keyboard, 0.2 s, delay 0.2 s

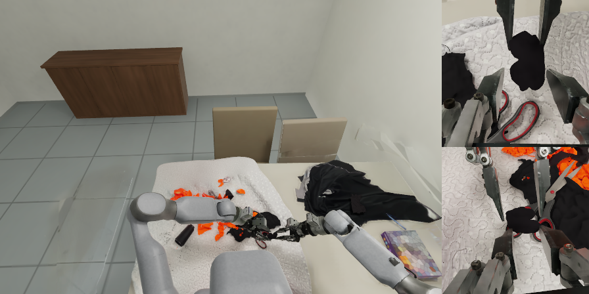R 251 1069 424, -70 71 11, 15 0 99, 28. L 217 1079 428, 74 67 -11, -14 0 -99, 43. Camera 1202, -1 72 69, 100 2 0

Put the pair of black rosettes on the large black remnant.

R> d18 w11 i1 e3 x28 L> a12 r8 w8
